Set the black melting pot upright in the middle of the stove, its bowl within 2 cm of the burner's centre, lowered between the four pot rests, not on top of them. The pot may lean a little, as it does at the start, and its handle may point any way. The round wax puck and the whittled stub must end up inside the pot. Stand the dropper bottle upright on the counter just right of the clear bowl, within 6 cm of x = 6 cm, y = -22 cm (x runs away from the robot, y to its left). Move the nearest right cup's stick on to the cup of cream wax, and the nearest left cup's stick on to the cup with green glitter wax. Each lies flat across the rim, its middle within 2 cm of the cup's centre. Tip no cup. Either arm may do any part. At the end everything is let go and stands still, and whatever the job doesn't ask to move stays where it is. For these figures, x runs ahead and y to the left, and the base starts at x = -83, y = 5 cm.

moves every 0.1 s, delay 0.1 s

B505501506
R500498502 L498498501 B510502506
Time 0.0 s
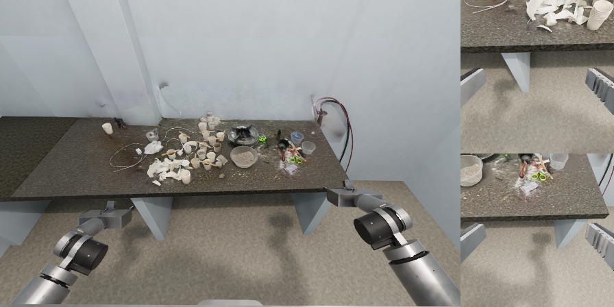C545 R606667367500566575600500501078e615635250 L390688357496567574600502503078e389638238 E500545

R500498502 L497498501 B515504506
R501498503 L498498501 B518505507
R501498503 L499498501 B519506507
R500497502 L499499501 B519506507
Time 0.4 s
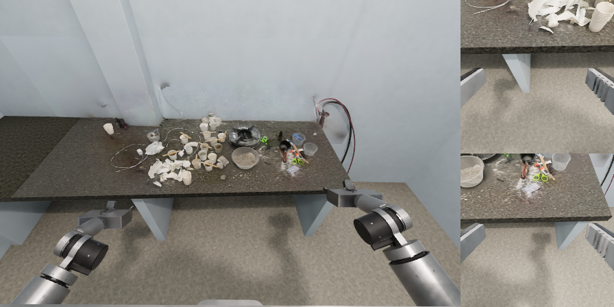C545 R604666370500566575600500501078e613634252 L388687360496567574600502503078e387637240 E500545

B519506507
B519506507
B519506507
B519506507
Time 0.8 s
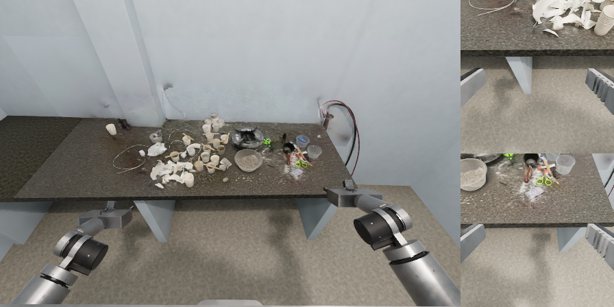C545 R604666369501566575600500500078e611634251 L387687361497567574600502502078e385637242 E500545

B519506507
B519505507
B519505507
B519505507
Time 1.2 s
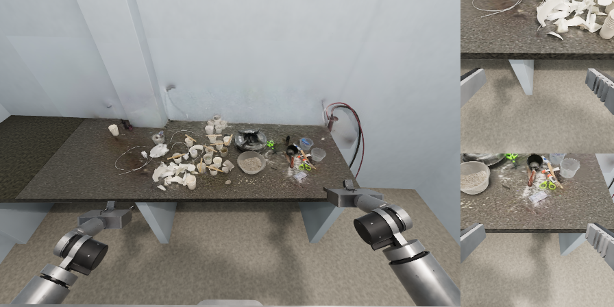C545 R603668367500566575600500501078e612636250 L387689357496567574600502503078e386639238 E500545

B519506507
B519506508
B519506507
B519506507
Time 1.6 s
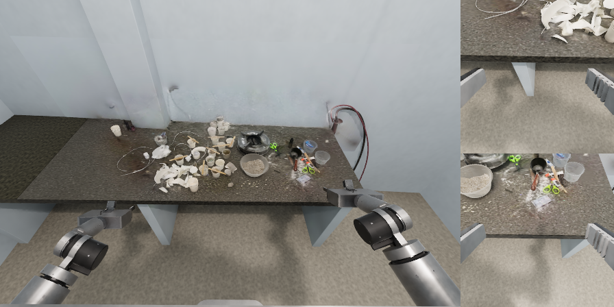C545 R604666368500566575600499501078e612634250 L387687358496567574600502503078e386637238 E500545

B519506507
B519506507
B519506507
B519506507
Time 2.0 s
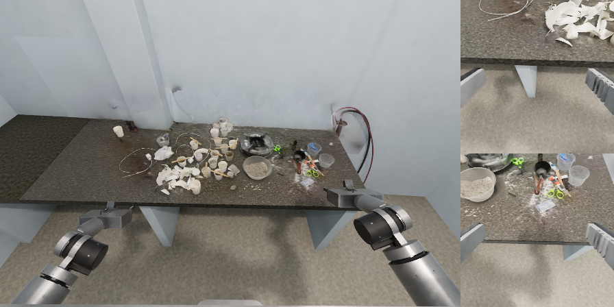C545 R604667371499566575600499502078e614635254 L388688358495567574600502505078e389638238 E500545

B519506508
B519506508
B519506507
B519506507
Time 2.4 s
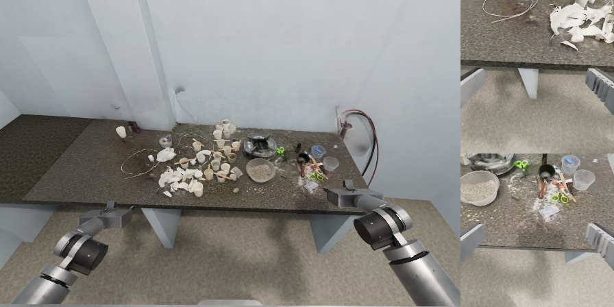C545 R605666367500566575600499501078e614634250 L388687357496567574600502503078e388637237 E500545

B519506507
B519505507
B520505507
B520505507
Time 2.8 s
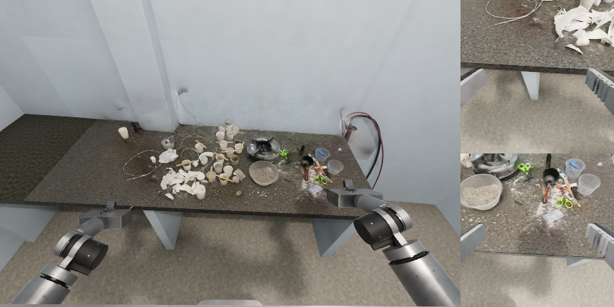C545 R603667366500566575600499500078e610635248 L386688357497567574600502502078e384638238 E500545

B520506507
B519506507
B519506507
B519506508
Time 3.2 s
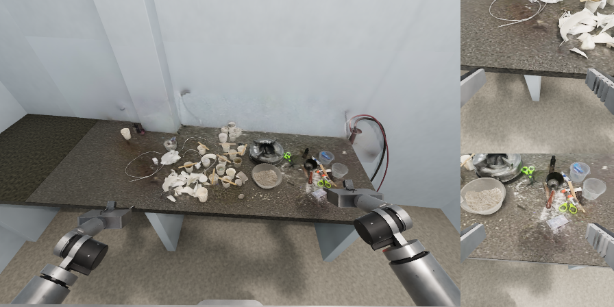C545 R604667367500566575600499500078e611635249 L387688358497567574600502502078e385638239 E500545

B519506508
B519506507
B519506507
B519506507
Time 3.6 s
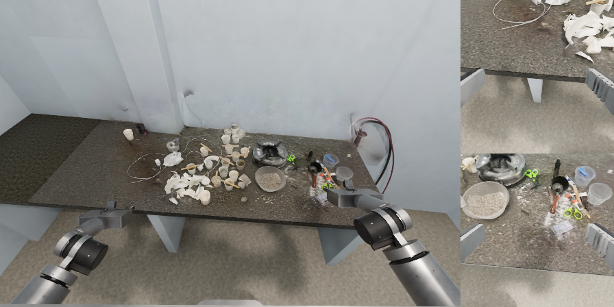C545 R603668367500566575600499500078e611636249 L386689357497567574600502503078e385639237 E500545

B519506507
B519506507
B519506507
B519505507
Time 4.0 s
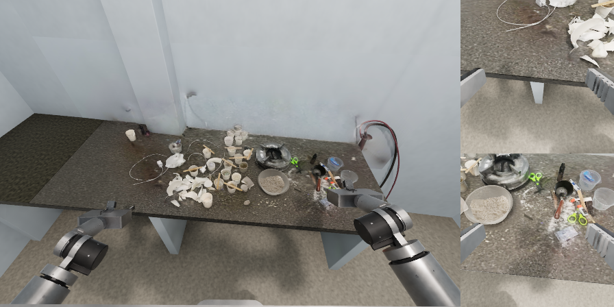C545 R605667365500566575600499500078e613635248 L389688356497567574600502503078e387638237 E500545

B519505507
B520505507
B520506507
B520506507
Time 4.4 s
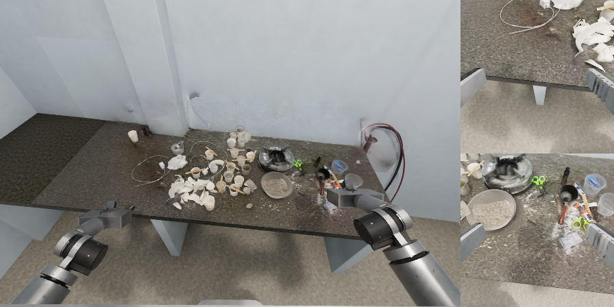C545 R607666370500566575600499501078e615635252 L390687359496567574600502503078e390637240 E500545

B519506508
B519506508
B519506507
B519506507
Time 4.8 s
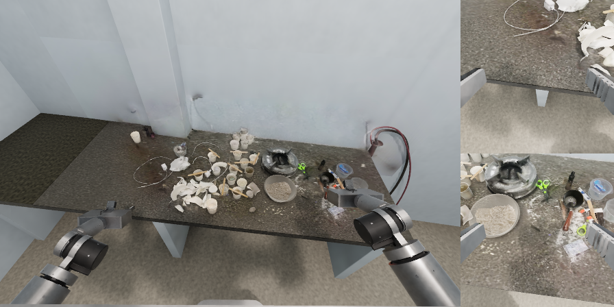C545 R603666367500566575600499501078e611634249 L387687357497567574600502503078e385637238 E500545

B519506507
B519506507
B519505507
B519505507
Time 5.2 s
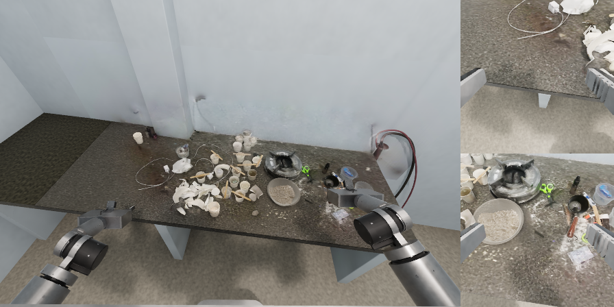C545 R604662366500566575600499501078e612630249 L387683357496567574600502503078e386633237 E500545

B519505507
B519506507
B520506507
B520506507
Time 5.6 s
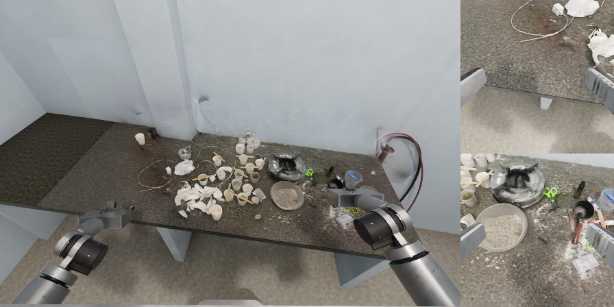C545 R604665368500566575600499501078e612634250 L388686358497567574600502503078e387636238 E500545

B520506507
B519506508
B519506507
B519506507
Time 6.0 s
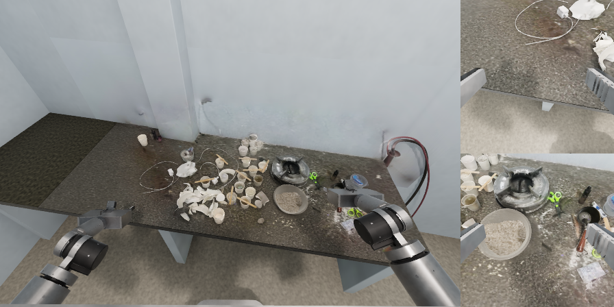C545 R601665367501566575600499500078e608634250 L384686360497567574600502502078e382636240 E500545

B519505507
B519505507
B519505507
B519506508
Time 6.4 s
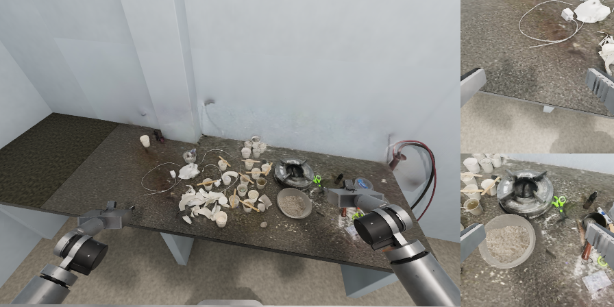C546 R605667362501566575600499499078e611636244 L388688355497567574600502502078e386638235 E500545

B520506508
B520506507
B520506507
B520506507
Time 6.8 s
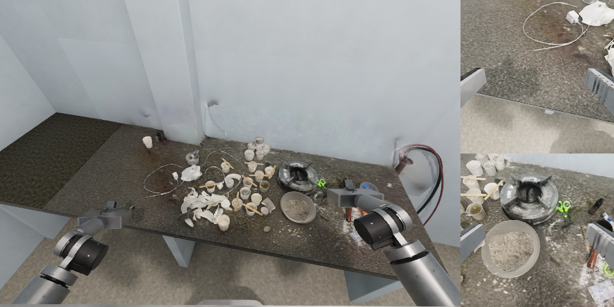C544 R605665372499566575600499502078e614634254 L388686360496567574600502504078e388636240 E500545

B519506507
B519505507
B519505507
B519505507
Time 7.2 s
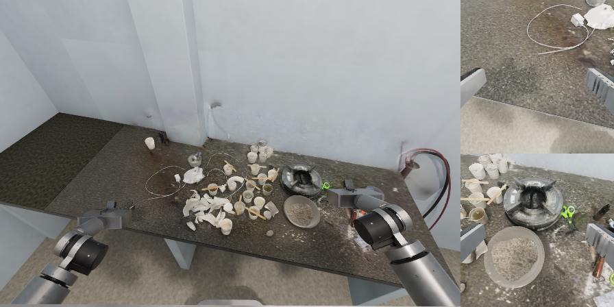C545 R602669365501566575600499500078e609637248 L385690358497567574600502502078e383640238 E500545

B519506507
B519506507
B519506508
B520506507
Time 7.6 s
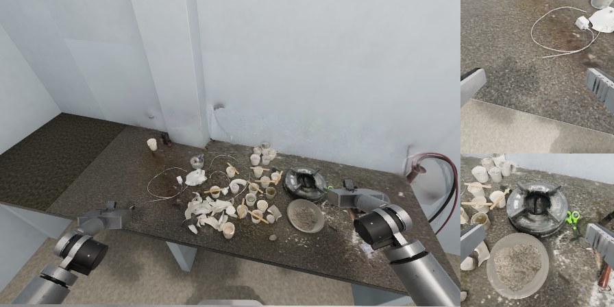C545 R605668369501566575600499500078e612636251 L388689361497567574600502502078e386639241 E500545

B520505507
B520505507
B520505507
B519506507
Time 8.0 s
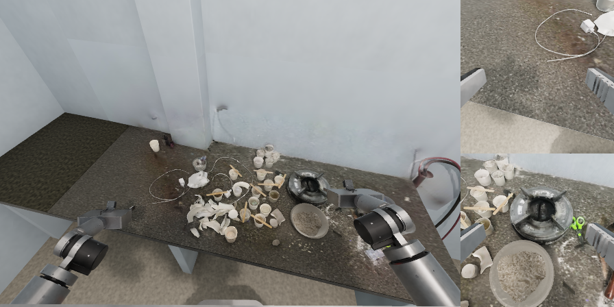C545 R608666369499566575600499501078e617634252 L391687358496567574600502504078e391637238 E500545

B519506507
B519506508
B519506508
B519506507
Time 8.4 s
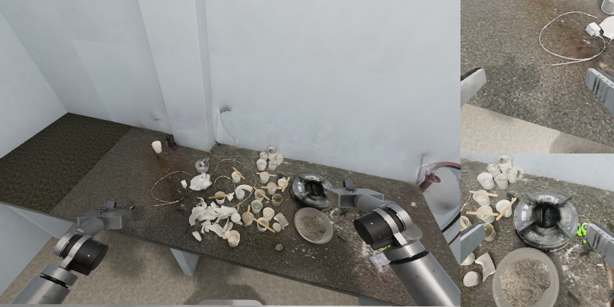C545 R606666366500566575600499501078e614634248 L390687356496567574600502503078e389637236 E500545

B519506507
B519505507
B520505507
B520505507
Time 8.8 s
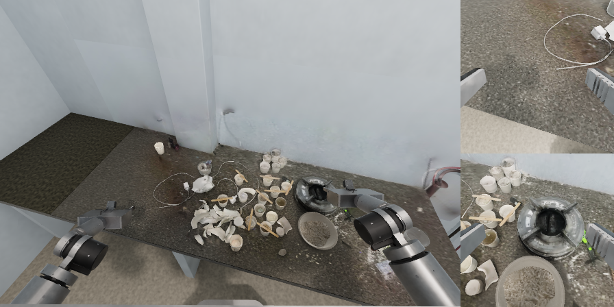C545 R606662367500566575600499501078e614631249 L389683356496567574600502503078e389633237 E500545

B520506507
B520506507
B519506507
B519506507
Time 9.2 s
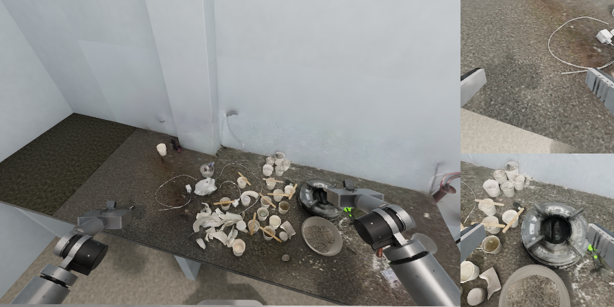C545 R608664366500566575600499500078e616632248 L391685357497567574600502503078e390635237 E500545

B519505507
B519505507
B519505507
B520505508
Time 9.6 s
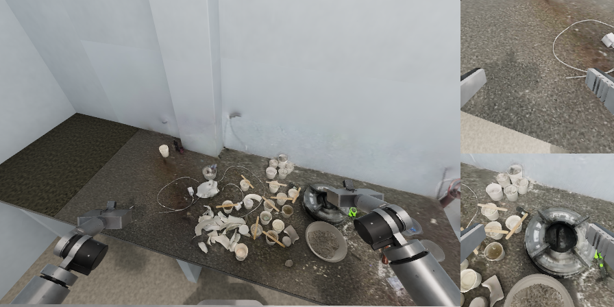C545 R602666369501566575600499500078e610634251 L386687361497567574600502502078e384637241 E500545

B520506508
B520506507
B520506507
B519506507
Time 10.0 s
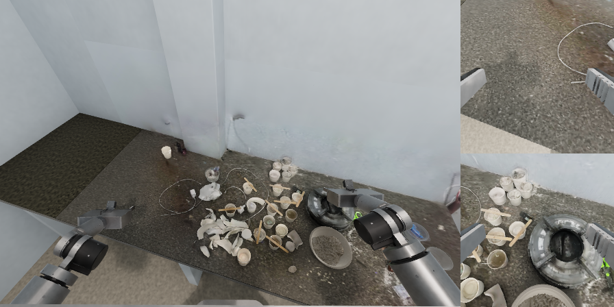C545 R605668369500566575600499501078e613636251 L388689359497567574600502503078e387639240 E500545

B519505507
B519505507
B519505507
B519506507
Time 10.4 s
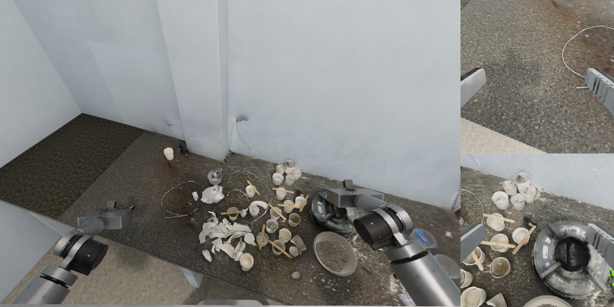C545 R605665370500566575600499501078e613634253 L388686360496567574600502503078e388636240 E500545

B520506507
B520506507
B520506508
B520505507
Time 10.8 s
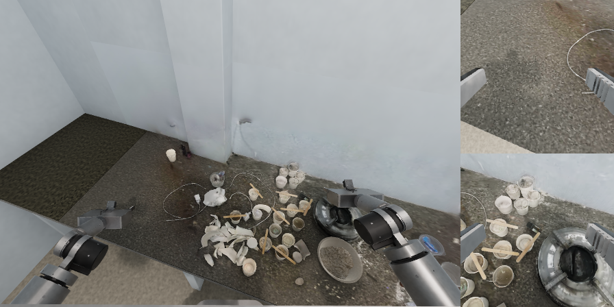C545 R597662367500566575600499500078e605630249 L381683358497567574600502503078e379633238 E500545

B519505507
B519505507
B519505507
B519506508
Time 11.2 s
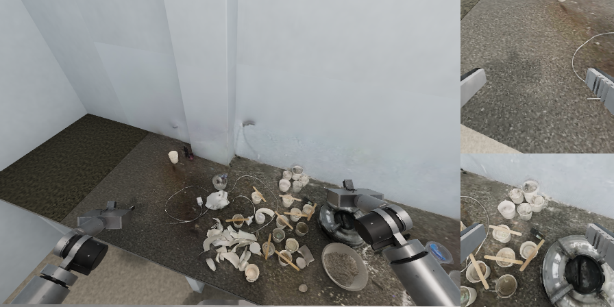C545 R605667368500566575600499501078e614635250 L389688358496567574600502503078e388638238 E500545

B520506508
B520506507
B520505507
B520505507
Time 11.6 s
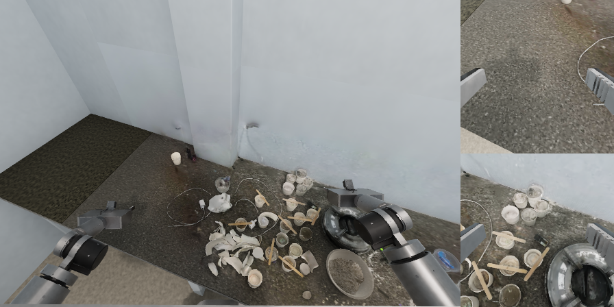C545 R608669370500566575600499500078e616638252 L392690361497567574600502503078e390640241 E500545

B519505507
B519506507
B519506507
B519506507
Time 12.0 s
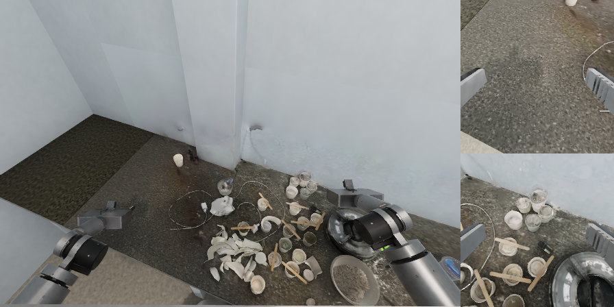C545 R605666370499566575600499501078e614634252 L389687359496567574600502504078e389637239 E500545

B520505507
B520505507
B520505507
B520505507
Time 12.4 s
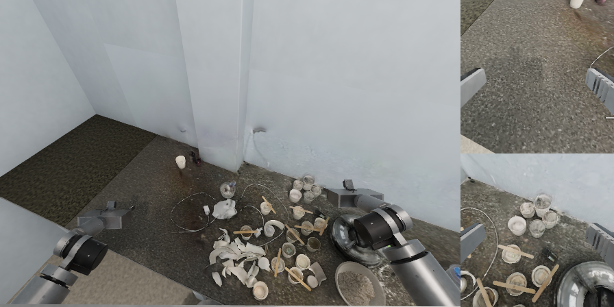C545 R603667365500566575600499500078e611635247 L387688357497567574600502502078e385638237 E500545

B519506508
B519506508
B519506507
B520505507
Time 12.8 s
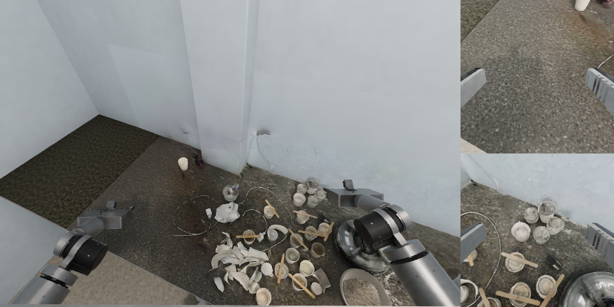C546 R608670361501566575600499499078e614638244 L391691354497567574600502502078e389641235 E500545

B520505507
B515504505
B510503503
B505502502
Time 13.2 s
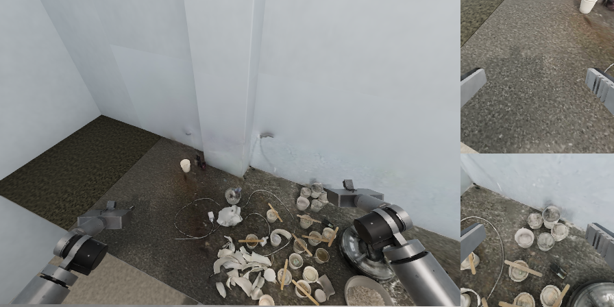C545 R604665367500566575600499500078e612634249 L388686358497567574600502503078e386636238 E500545

hold
hold
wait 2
R498499501e502500501
R492497501501497499500e506499501
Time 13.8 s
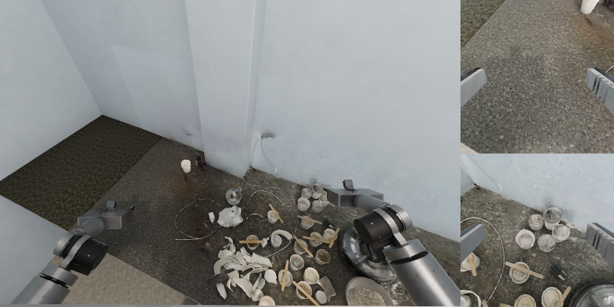C545 R604665367500566575600500500078e613633249 L388686358497567574600502502078e386636238 E500545

R484494501502494498500e510498502
R475493499502491497500e515496503
R467496495501489496500e519494504
R462502489500487495500e521493505
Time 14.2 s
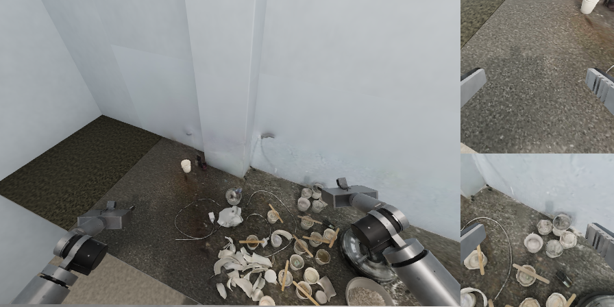C545 R594662366493564577599495513078e619632250 L388686358497567574600502502078e386636238 E500545

R458510481499485495500e523492504
R456519470497484495500e525490503
R459530459494484494500e525489503
R464540449491484494500e525488503
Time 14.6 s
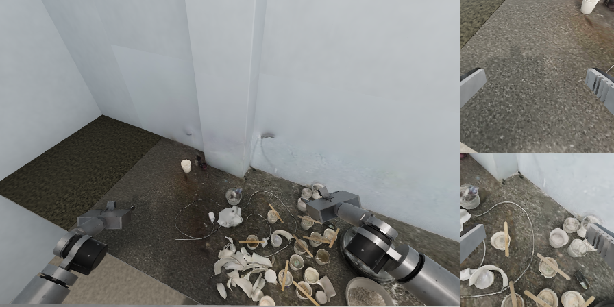C545 R574670354481568570593489536078e629628252 L388686358497567574600502502078e386636238 E500545

R473547439489485494500e524488501
R483551430487486494500e523488499
R493551426485487495500e521488498
R502551422484489494500e520489498
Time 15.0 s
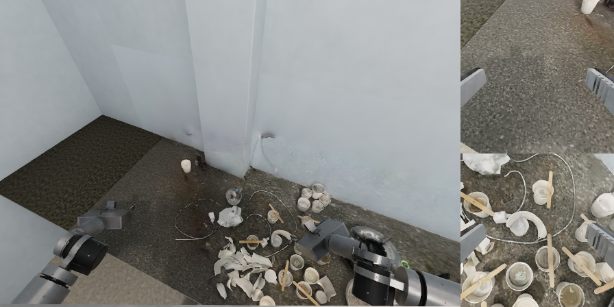C545 R565691325473582551582491557078e638623252 L388686358497567574600502502078e386636238 E500545

R511546425485492494500e517490498
R515537432487494495500e515491498
R515529442488495495500e512493498
R513520457491497496500e507495498
